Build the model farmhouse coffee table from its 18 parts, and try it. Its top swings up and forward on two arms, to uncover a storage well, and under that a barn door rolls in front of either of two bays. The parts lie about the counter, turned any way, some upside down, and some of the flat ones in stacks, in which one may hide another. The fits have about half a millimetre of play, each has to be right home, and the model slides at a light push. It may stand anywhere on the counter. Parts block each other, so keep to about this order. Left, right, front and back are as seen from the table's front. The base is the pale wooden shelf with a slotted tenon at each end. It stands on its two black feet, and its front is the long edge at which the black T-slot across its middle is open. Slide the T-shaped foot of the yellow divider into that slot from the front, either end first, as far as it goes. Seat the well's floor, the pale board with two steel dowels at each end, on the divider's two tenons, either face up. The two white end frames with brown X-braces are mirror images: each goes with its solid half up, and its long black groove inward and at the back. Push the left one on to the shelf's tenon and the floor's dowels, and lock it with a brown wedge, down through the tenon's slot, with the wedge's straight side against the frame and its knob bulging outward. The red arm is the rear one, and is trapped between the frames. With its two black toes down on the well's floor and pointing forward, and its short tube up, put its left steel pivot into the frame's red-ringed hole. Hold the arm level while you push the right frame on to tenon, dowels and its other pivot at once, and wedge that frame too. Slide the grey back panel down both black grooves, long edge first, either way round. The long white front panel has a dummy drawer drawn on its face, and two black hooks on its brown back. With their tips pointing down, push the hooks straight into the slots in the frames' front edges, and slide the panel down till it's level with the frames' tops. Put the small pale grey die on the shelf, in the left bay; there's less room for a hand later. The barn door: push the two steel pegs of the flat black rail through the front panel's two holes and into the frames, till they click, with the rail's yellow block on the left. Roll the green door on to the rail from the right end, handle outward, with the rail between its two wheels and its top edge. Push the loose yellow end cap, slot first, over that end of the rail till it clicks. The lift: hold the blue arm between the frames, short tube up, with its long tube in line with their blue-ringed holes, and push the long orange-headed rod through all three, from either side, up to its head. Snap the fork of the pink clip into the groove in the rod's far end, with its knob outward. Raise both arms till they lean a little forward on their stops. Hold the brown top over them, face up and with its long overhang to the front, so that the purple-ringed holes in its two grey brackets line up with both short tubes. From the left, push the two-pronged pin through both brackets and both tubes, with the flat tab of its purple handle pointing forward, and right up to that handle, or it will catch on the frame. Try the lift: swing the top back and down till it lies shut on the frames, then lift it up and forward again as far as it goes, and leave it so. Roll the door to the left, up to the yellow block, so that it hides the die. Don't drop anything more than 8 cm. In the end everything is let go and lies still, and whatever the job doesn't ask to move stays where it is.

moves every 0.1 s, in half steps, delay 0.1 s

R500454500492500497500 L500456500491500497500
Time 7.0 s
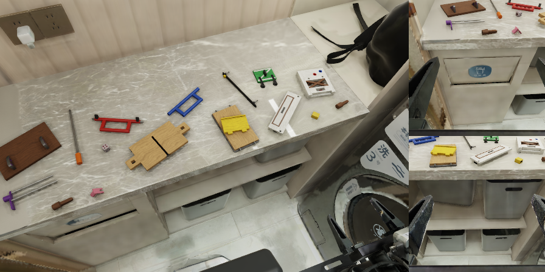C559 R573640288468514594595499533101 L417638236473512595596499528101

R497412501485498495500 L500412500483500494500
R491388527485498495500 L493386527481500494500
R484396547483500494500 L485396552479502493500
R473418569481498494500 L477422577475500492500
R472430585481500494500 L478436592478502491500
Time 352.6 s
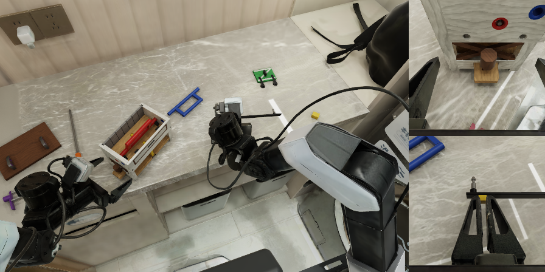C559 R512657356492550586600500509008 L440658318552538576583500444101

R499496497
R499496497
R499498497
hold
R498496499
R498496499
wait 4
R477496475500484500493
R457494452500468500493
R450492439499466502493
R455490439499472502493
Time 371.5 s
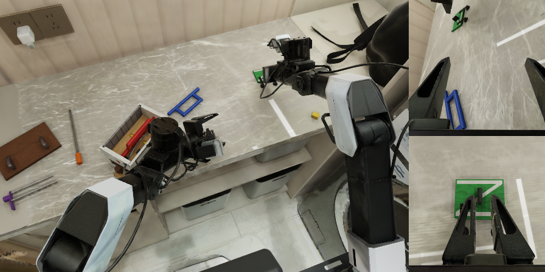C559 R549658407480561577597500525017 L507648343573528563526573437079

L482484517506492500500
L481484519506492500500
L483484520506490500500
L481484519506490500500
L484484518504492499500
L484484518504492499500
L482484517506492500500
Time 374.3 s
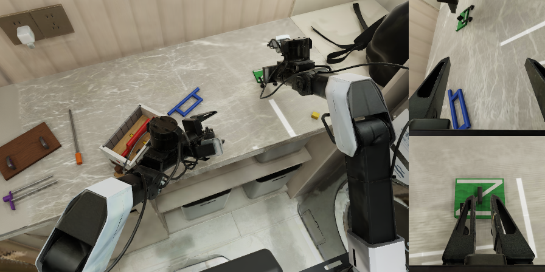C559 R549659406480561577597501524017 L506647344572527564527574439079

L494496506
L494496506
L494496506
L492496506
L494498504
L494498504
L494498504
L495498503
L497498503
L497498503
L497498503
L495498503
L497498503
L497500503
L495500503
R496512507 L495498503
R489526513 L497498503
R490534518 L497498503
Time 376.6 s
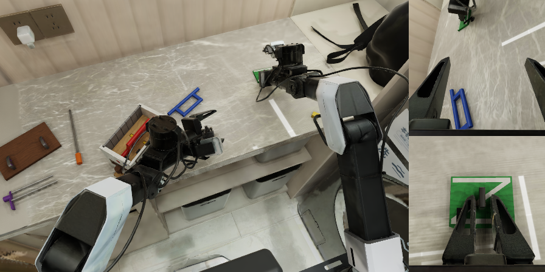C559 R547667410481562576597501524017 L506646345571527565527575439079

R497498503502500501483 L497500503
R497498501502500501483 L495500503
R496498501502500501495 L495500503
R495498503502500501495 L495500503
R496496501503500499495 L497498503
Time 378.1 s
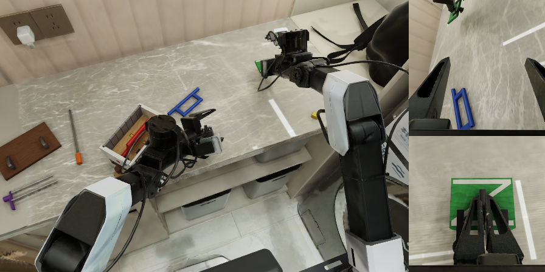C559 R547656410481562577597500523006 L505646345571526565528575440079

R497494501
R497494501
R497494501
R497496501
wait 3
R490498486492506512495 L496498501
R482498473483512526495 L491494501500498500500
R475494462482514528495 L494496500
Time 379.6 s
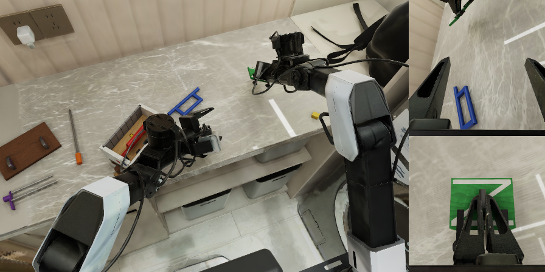C559 R538654395473569567593537500006 L504645346570526566528575440079

R460488436483514526495
R461488434483514526495
R474492458491508516495
R474492458491506516495
R467492447486512523495
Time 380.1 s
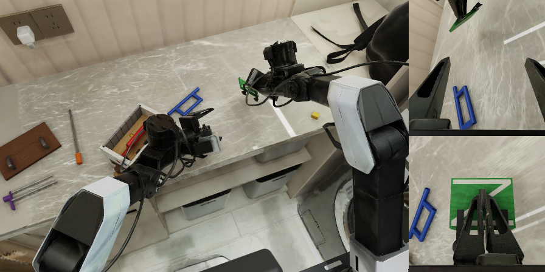C559 R530653383466571562583554483006 L504645346570527566528575440079

R473494455491508516495
R471490455492508518495
R468490445486514525495
R476494458491508516495
R472490457490506518495
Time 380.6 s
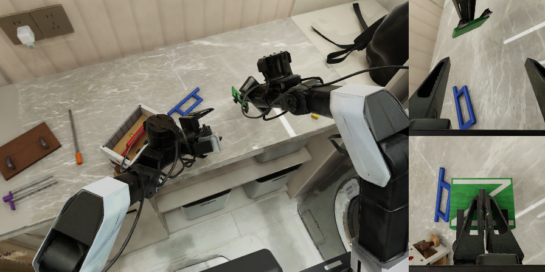C559 R522651370459571557570565470006 L504645346570527566528575440079

R467492447486514525495
R463490439485514527495
R465490446486510525495
R480494464491508516495
R484496472493508515495
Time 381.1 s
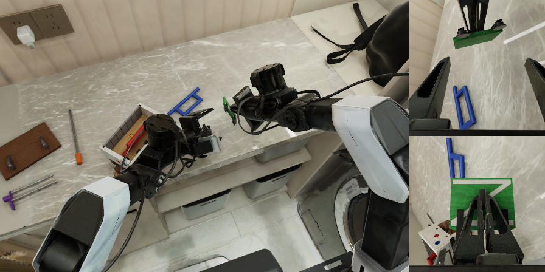C559 R515650359451569554551572454006 L504645346570527566528575440079

R483494473491508516495
R487494477491506514495
R489494482494506513495
R490496484494506513495
R490496484494506513495
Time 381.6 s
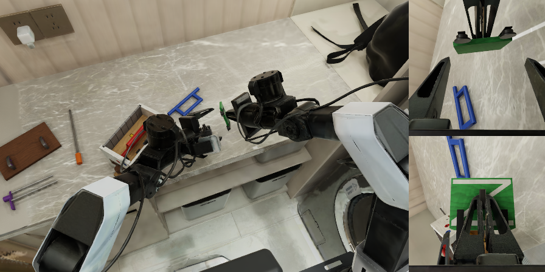C559 R511649354447567552538574445006 L504645346570527566528575440079

R492496487494506513495
R492496487494506513495
R492496487494506511495
R495496490498502506495
R497496495
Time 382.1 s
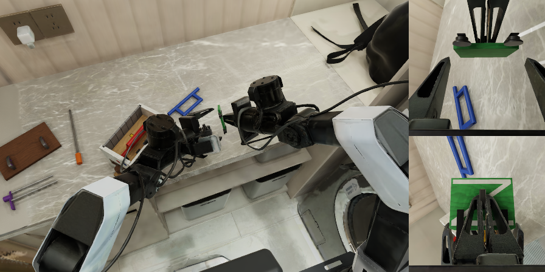C559 R510649351444565552529574439006 L504645346570527566528575440079

hold
hold
hold
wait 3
L507502504
L516504509
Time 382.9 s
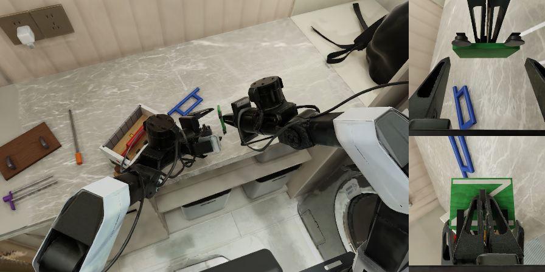C559 R510648351444564552529574440006 L504645346570526566528575440079

L518506514
L523512514
L519514513
L515510511
L511506506
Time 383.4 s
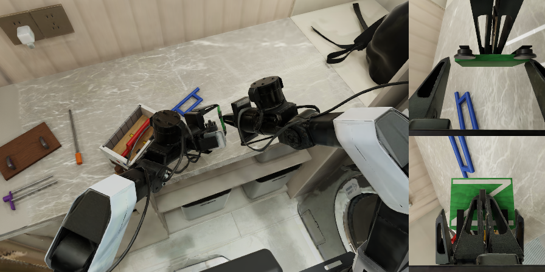C559 R510648351443564552529574440006 L508645349570526567529575441079

L511506506
L515506507
L516508509
L513508506
L508506503
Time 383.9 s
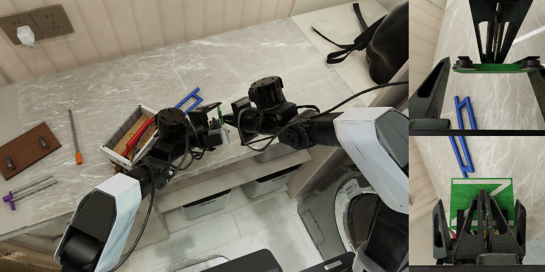C559 R510648351443564552529574440006 L510646351570526567528575441079

L504504501
L504502499499500497460
L504504499498500499460
L503502499500500500460
L503502499500500500460
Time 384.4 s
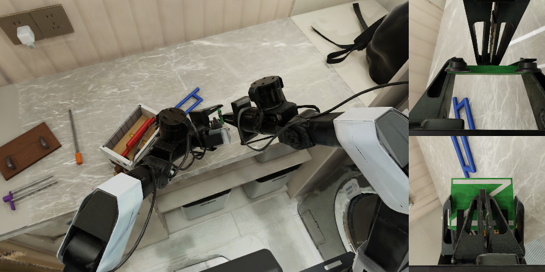C559 R509648351443563552528575440006 L510647351570526566529575440066

L503500499500500500460
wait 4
R500500500500500500514
R500498500503500499510
R499498502503500499506
R499496502
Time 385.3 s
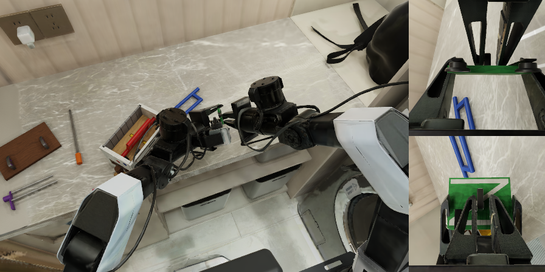C559 R510648351444564552529574440015 L510647351570526567529575441066

R499496502
R501496503
R516482490 L483502482500498500490
R531466476 L463502465502494501490
R527466482508490496500 L458510486499488504490
R518474496514482490500 L461508517501484504490
R511492504512482489500 L480506535501488503490
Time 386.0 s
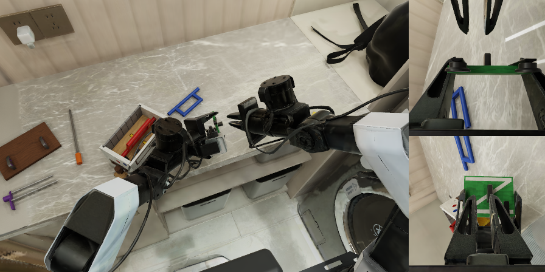C559 R513643346442564550536576445015 L505648348565527571531576443066

R505496504509486492500 L494504538500492500490
R504498508508490494500 L502506532
R504498508508492494500 L502506526
R504498508506494496500 L501504521499496502490
R504500506503496497500 L500504519
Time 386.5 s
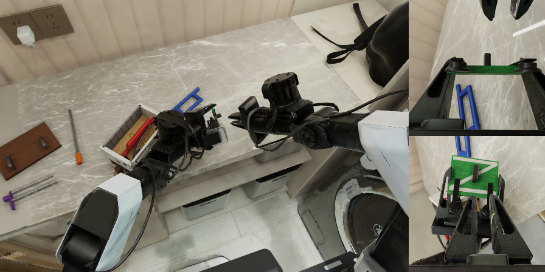C559 R514643346440565547546576454015 L506649355562527573533576444066

R504500508511486493500 L498502512
R504500506517474487500 L496502505
R506500508519472487500 L495502503
R505498510519474487500 L493502502
R505500510519474487500 L495502503
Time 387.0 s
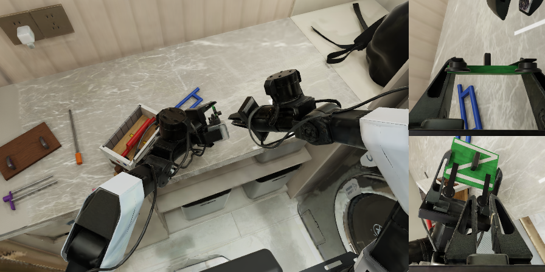C559 R514643346437565542562575476015 L506649356562527574533576444066

R503500509521472488500 L495502503
R505500510520472490500 L495502503
R505502510520474490500 L495502503
R505502510520474490500 L495502503
R503502509520472490500 L495502503
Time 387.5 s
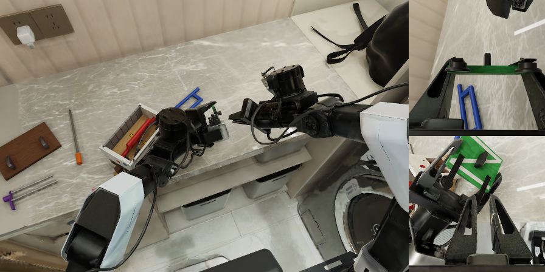C559 R514643346432565535571570509015 L506649356562527574533576444066

R503502511521472492500 L495502503
R503502511521474492500 L495502503
R504504512521474492500 L496500501
R502502513523472493500
R504504514523474493500
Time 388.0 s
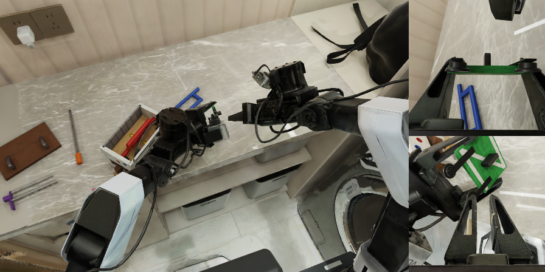C559 R514643347428563529569559542015 L506649356562527574533576444066

R504504514523474493500
R503502509514486496500
R503502509
R504500508
R504500508
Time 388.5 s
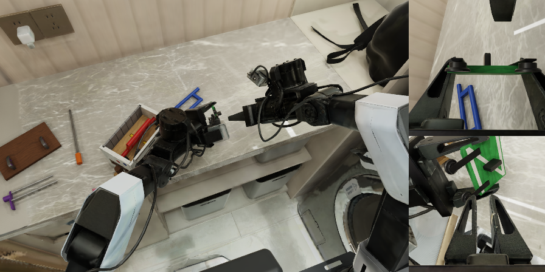C559 R514643347427563526564553556015 L506649356562527574533576444066

R504500508
R502500507
R502500507
R502500507
R502502507
R503502505
R503502505
R502500507
R502500507
R501500509511488497500
R501502511520476496500
R504506514524474497500
R504506514524474497500
R504506514525476495500
R501504515526476498500
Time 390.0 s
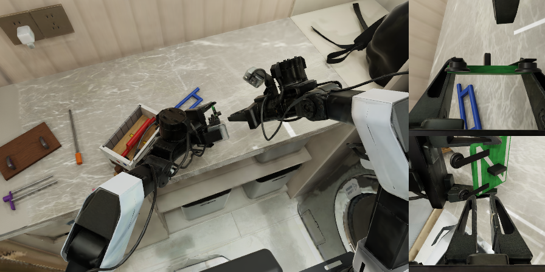C559 R513644348423561520549537579015 L506649356562527574533576444066

R502504513526474498500
R504506514526476498500
R503506516525476500500
R503506516527476501500
R503506516527476501500
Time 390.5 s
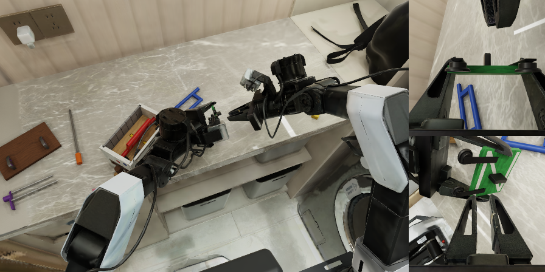C559 R513645350419557514527516595015 L506649356562527574533576444066

R502506513527476501500
R501506515527478501500
R501506515527478501500
R502506513528478503500
R504506514528478503500
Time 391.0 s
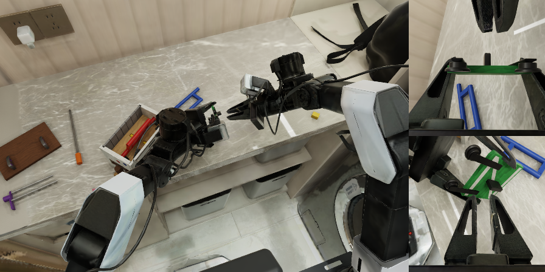C559 R512645351416553508504491600015 L506649356562527574533576444066

R503506516530478504500
R503506516530478506500
R502506513528480505500
R504508514528480503500
R502506513532480506500
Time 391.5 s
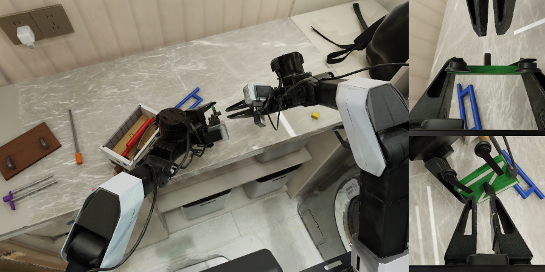C559 R512646353412548502483465592015 L506649356562527574533576444066

R503506516530482506500
R503506516532482506500
R502504513531482508500
R502506513531482508500
R502506513532482506500
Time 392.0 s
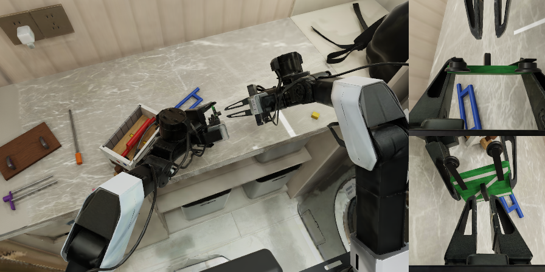C559 R511647354409542498470440574015 L506649356562527574533576444066

R504506514533484509500
R504504512533484509500
R505506510520492504500
R503504509
R504502508
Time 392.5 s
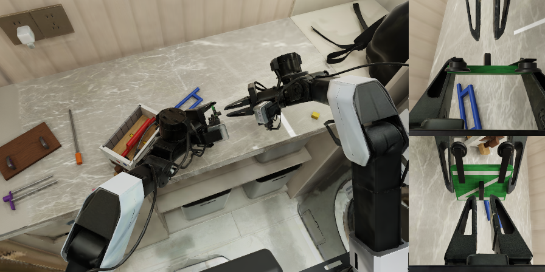C559 R511647355408538495466425557015 L506649356562527574533576444066

R504502508
R504502506
R504502506
R504502506
R504502506
R504502506
R504502506
R503502505
R503502505
R501502504
R501502504
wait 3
R491506501
R481510500
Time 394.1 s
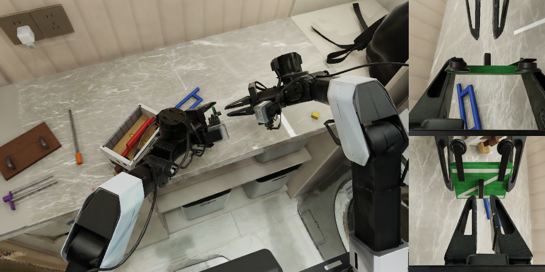C559 R511647356407537496467424557015 L506649356562527574533576444066

R478512497
R478512495
R486510498
R486508498
R484508497
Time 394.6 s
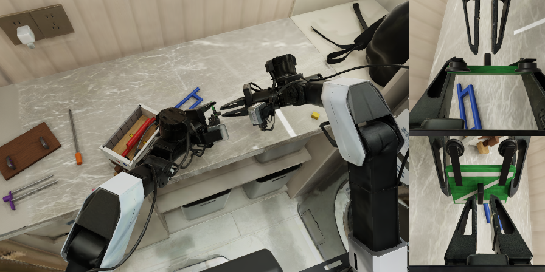C559 R508649356407537496467424557015 L506649356562527574533576444066

R482508496
R484506497
R491506497
R495504496
R497502497500500500485
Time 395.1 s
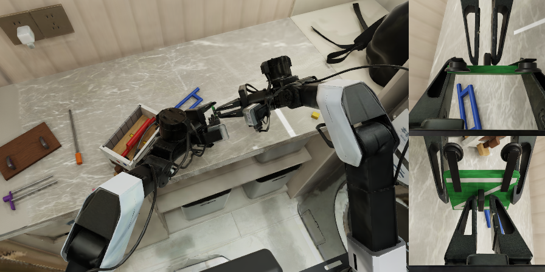C559 R506650356407537496467424557015 L506649356562527574533576444066

R496502499500500500485
hold
hold
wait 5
L503498499500500500514
L503496497500500500512
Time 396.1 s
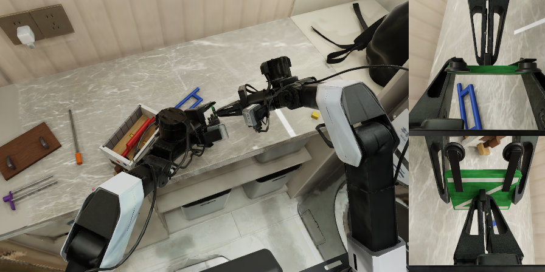C559 R505650356407537496467424556006 L506649356562527574533576444067

L503496499500500500509
hold
R504500501
R504500501
L484492484
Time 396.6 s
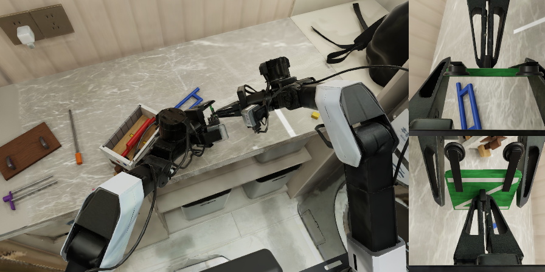C559 R505651355407537495467425557006 L506650356562528574533576444076

L470486469
L461478460499498497500
L456476460497496497500
R492492504490512505495 L448478466485490495500
R483484507480522510495 L440476472475486492500
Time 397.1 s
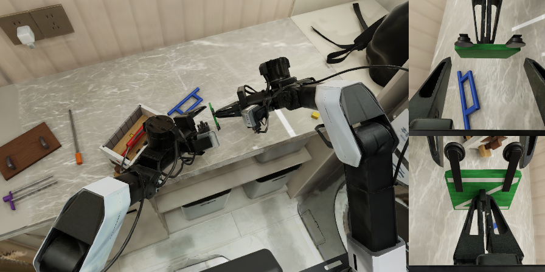C559 R504651356407536498470427562006 L498646347560530574536572441076

R480486504480524510495 L432466490473484491500
R476490503480522510495 L427460503475484492500
R485496499487514506495 L449470508485490495500
R487502502487514506495 L449470513487490494500
R481502506480520508495 L441474514480486491500
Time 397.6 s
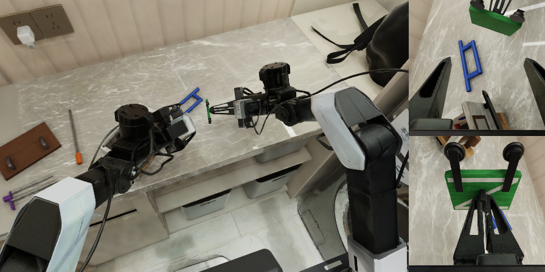C559 R501649359405529510489438578006 L484640346554541573547557433076

R482502503487514506495 L447478514483488494500
R480506502485514506495 L443476515483488494500
R480508508476522509495 L437474513475486492500
R484508503485512506495 L455480510485490495500
R483512501488512504495 L478486510
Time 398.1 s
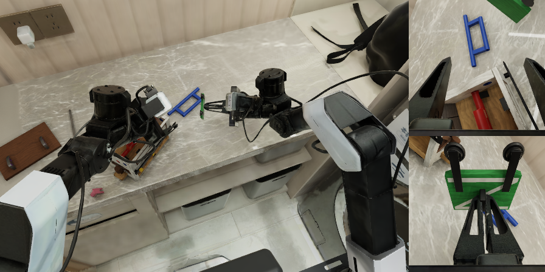C559 R496649360406525521506452587006 L470634349549551571558542430076

R480512508480522508495
R476516503475524511495 L503506499
R475522500474524508495
R477524501474524508495
R475522498475524511495
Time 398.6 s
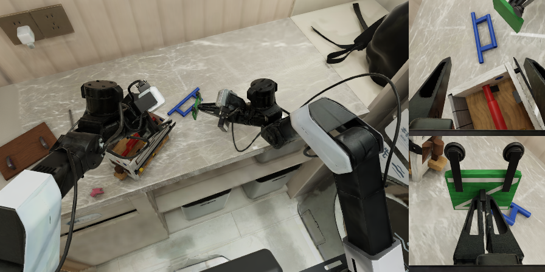C559 R492653363410524537530473591006 L470634349549551571558542430076

R478524495476524509495
R478528489476524509495
R481526487476522509495
R482524484479518508495
R487518487485514506495
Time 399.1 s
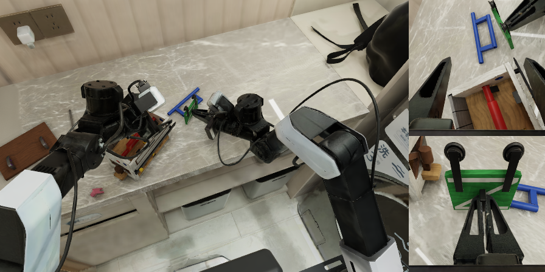C559 R488659362418526551552496585006 L470634349549551571558542430076

R488508485492506504495
R490504486
R490500486
R490498486500502500495
R488498485
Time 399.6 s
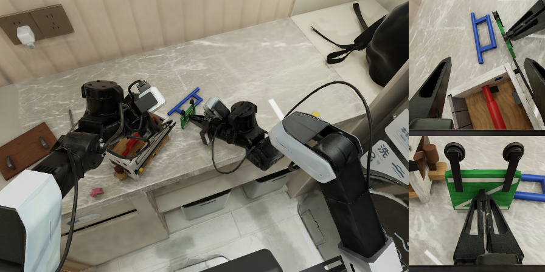C559 R486661359420527553555500583006 L470634349549551571558542430076

R490498486
R494494494
R498494499
R500496500
hold
R498496499
R498496499
R500496500
R498496499
R498496499
R498494499
R498496499
R498494499
R498496499
R493496496499496502495
R488496492499492502495
R486498491500490500495
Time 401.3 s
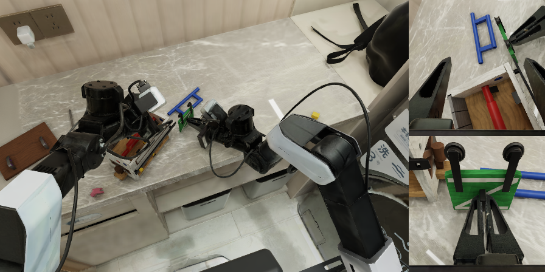C559 R484660357418526551553501585006 L470634349549551571558542430076

R489498494500492500495
R493500496
hold
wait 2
R498504499501500498495
R498504499501502496495
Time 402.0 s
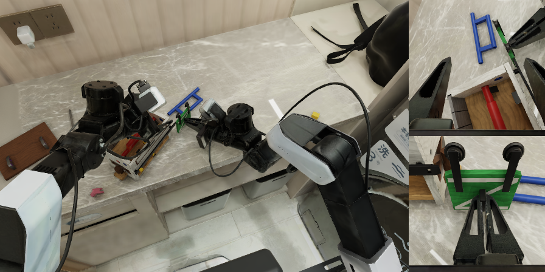C559 R483660356417526549551501586006 L470634349549551571558542430076

R498504499
hold
hold
hold
R497496495501500503495
R495494490
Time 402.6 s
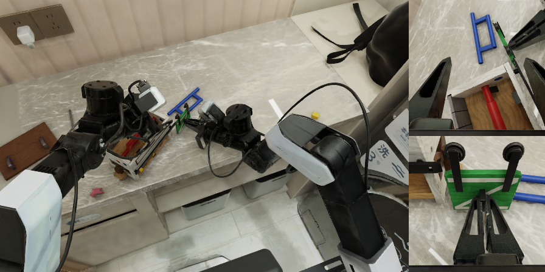C559 R483660356417527549551500586006 L470634349549551571558542430076

R492496485
R492498485
R492498485
R492496487
R493498489
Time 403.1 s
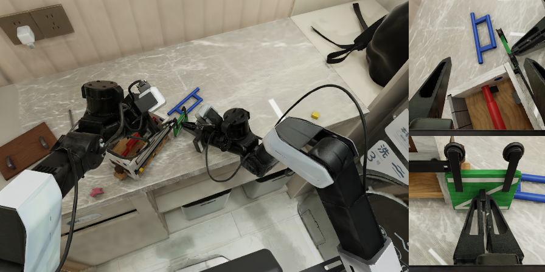C559 R481660353417526549551500586006 L470634349549551571558542430076

R496498488
R492500485
R492500487
R496500492
hold
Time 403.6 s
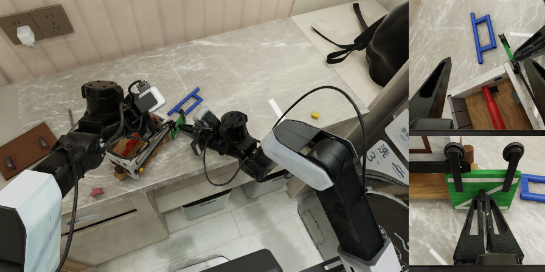C559 R480660351417526549551500586006 L470634349549551571558542430076

hold
hold
hold
hold
hold
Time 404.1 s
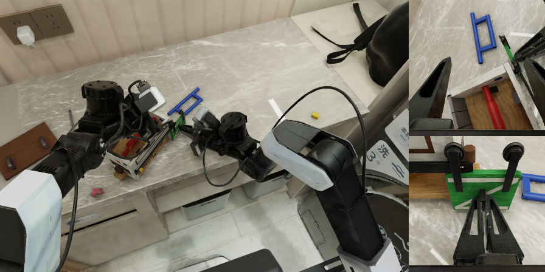C559 R479660350417526549551500586006 L470634349549551571558542430076

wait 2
R499498497
R496498492
R494498487
R490498484
R490498484
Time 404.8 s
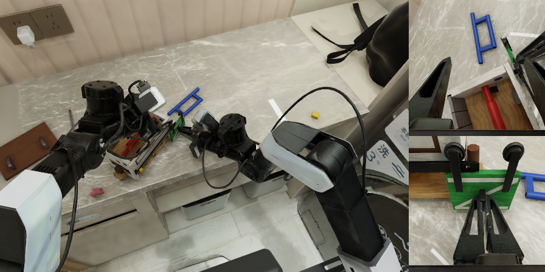C559 R479660348417527549551500586006 L470634349549551571558542430076

R490498484
R492498487
R490498486
R490498486
R490498484
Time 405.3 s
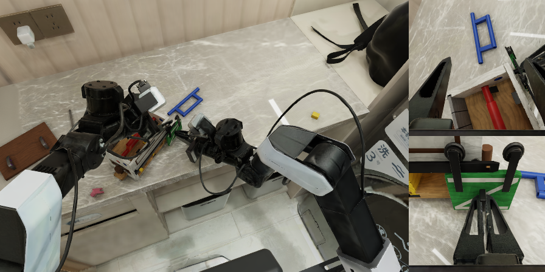C559 R476660345417527549551500586006 L470634349549551571558542430076

R492498485
R492498485
R489498482
R485498476
R486498479
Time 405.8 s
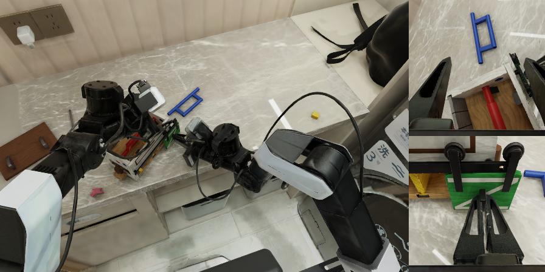C559 R475660341418527550552500586006 L470634349549551571558542430076

R489498482
R492498487
R490498484
R490498484
R493498489
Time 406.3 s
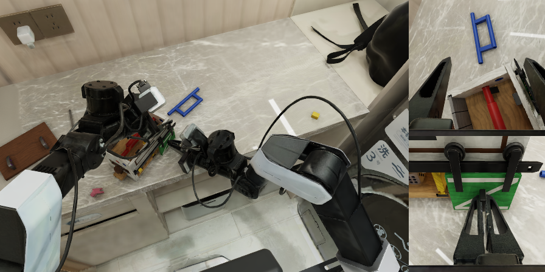C559 R472660338417527549551500586006 L470634349549551571558542430076

R493498489
R493498489
R492498491
R496498494
hold
